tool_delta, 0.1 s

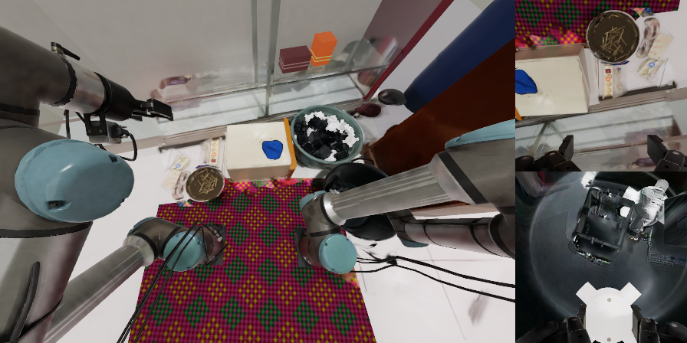R 644 870 142, 0 100 0, 10 0 100, 52. L -299 331 308, 1 88 48, -100 2 0, 87. Camera 747, -1 93 38, 100 1 0

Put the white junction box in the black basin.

R513497542500500500460
